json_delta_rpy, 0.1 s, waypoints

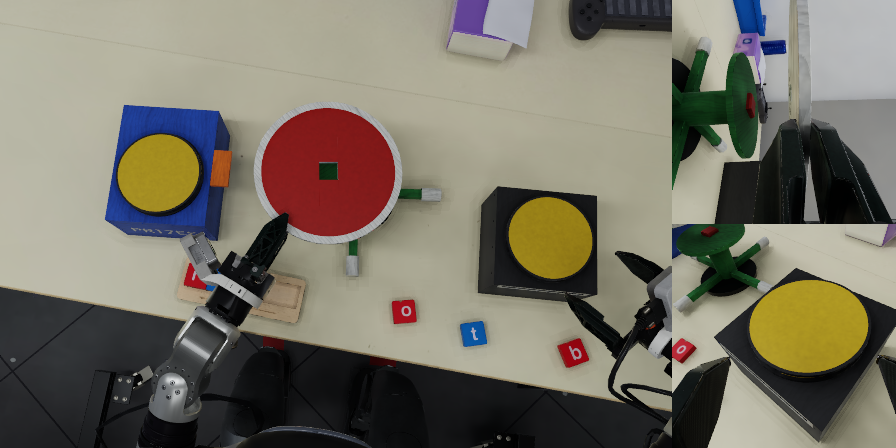R 287 -294 142, 60 66 -45, 70 -70 -11, 84. L 295 91 147, 93 -38 -1, -1 -6 100, 6. Camera 134 -1 846, 24 4 -97, 16 -99 0

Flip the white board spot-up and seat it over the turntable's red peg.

{"right": {"position": {"x": 0.0, "y": 0.0, "z": 0.1}}, "left": {"position": {"x": -9.3, "y": -16.0, "z": 2.1}, "rotation": {"roll": -3.2, "pitch": 1.3, "yaw": -4.0}, "grip": 0.00}}
